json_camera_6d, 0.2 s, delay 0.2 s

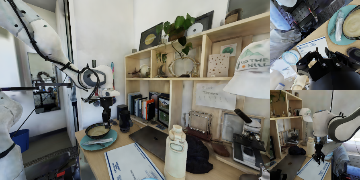R -163 208 555, 4 100 -1, -10 1 99, 36. Camera 482, -1 -99 -12
{"arm": {"position": [-0.163, 0.208, 0.555], "rotation": [-0.994, 0.040, -0.105, -0.104, 0.014, 0.994], "gripper": 0.036}}

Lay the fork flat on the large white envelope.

{"arm": {"position": [-0.191, 0.253, 0.599], "rotation": [-1.000, 0.009, 0.021, 0.021, 0.005, 1.000], "gripper": 0.035}}
